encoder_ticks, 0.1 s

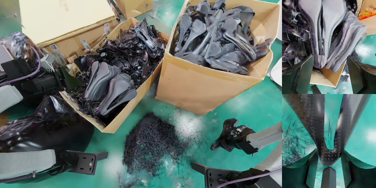R joints -44 177 56 42 -4 -3, 165 -473 97, 18 -8 -98, -65 -76 -6, 43. L joints 27 90 46 -11 44 10, 343 380 527, 70 -42 -58, -15 -88 45, 65. Camera 96 10 1063, 37 9 -93, 10 -99 -5
1551,4061,2683,2521,2005,2016,43,2357,3068,2577,1925,2544,2162,65

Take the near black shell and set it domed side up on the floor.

1473,4106,2778,2352,2040,1952,0,2370,3072,2585,1955,2555,2172,65
